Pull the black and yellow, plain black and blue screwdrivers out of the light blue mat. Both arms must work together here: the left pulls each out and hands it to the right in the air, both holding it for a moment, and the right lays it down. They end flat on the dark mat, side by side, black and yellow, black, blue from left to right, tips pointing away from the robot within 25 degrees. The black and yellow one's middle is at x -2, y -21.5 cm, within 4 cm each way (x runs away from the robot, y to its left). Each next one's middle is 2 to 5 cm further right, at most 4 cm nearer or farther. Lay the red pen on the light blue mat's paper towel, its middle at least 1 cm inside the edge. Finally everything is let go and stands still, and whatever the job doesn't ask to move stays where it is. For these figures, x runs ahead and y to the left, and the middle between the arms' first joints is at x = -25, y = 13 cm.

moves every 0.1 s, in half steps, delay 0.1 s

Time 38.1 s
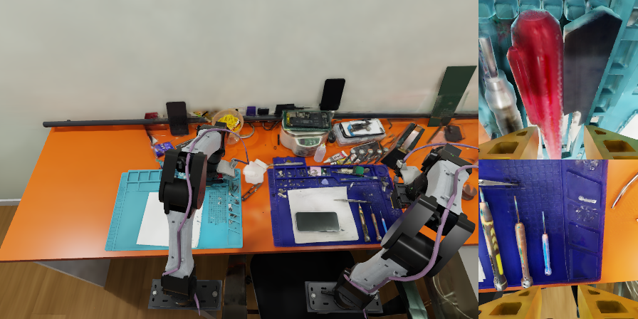C558 R615705328498600504600502501023 L460731369469595495510498401029

R478496475493500507500 L501500510
R488496484 L501500506
R490496487
R492496489
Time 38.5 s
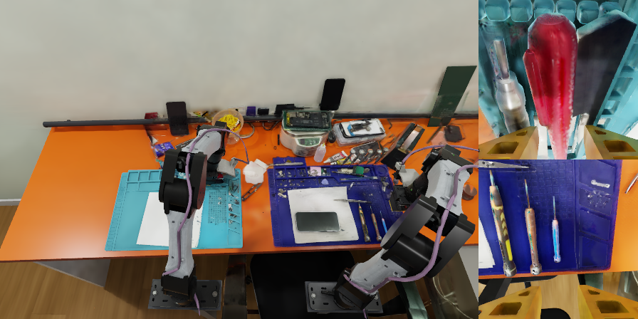C558 R614705326496600500600504500023 L460731370469595497510500400029

R493496491
R497498494
hold
hold
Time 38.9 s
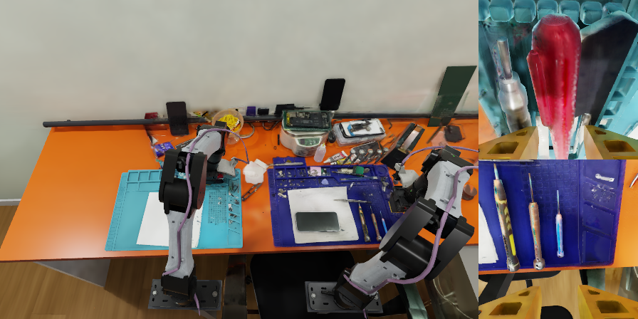C558 R613704325496600500600504500023 L460731371469595497510500400029

hold
L500500500500500500471
L500500500500500500471
L500500500500500500487
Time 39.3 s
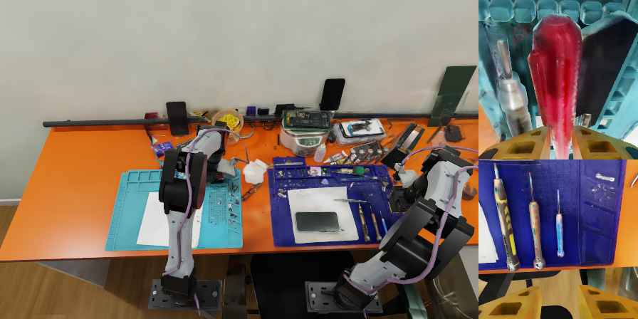C558 R613704325496600500600504501023 L460731371469595497510500400013

L500500500500500500487
L500500500500500500487
L502492500
L506484499
L514460496
L519434491
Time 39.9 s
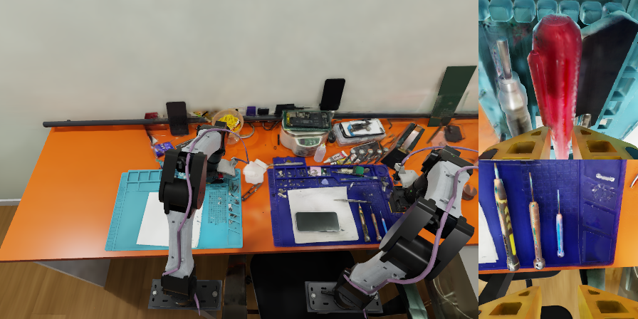C558 R613704325496600500600504501023 L460731370469595497510500400013

L508428444
L498428397
L461444366
L431460378508500499490
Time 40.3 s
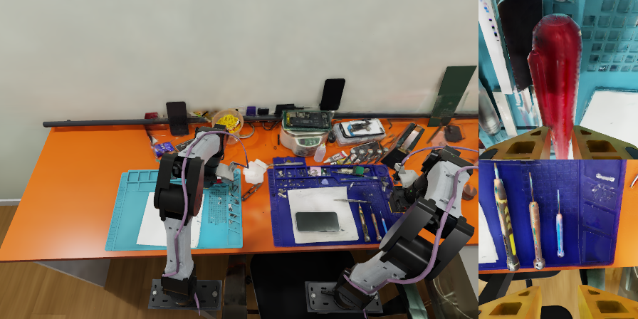C558 R613704325496600500600504501023 L458724356468595492510495401013

L408494416510500501490
L387516445510500503490
L421536481512504502490
L456546506514508502490
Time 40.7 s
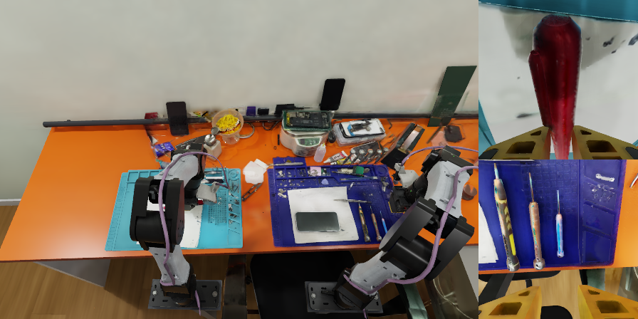C558 R613704325496600500600504501023 L441727339468594489515493401013

L489532526516510500490
L502520530516508500490
L504508526512506500490
L504502516508504499490
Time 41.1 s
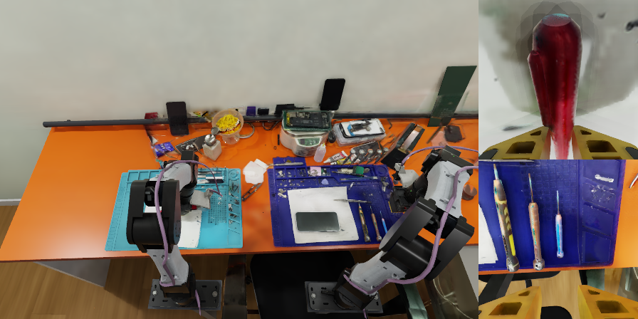C558 R613704325496600500600504501023 L439732340468594495511498401013

L504500512
L503498508
L505498505
L505498503
